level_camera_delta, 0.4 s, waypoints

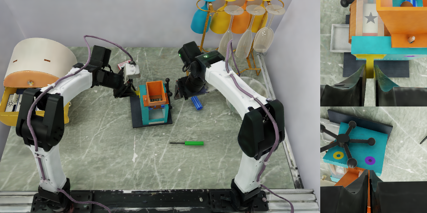R 93 796 527, -10 97 20, 30 22 -93, 0. L -74 837 571, 83 54 12, 14 0 -99, 10. Camera 960, 3 85 52, 100 -3 0

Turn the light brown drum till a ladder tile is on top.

R496502503502501501500 L506497501502502498490
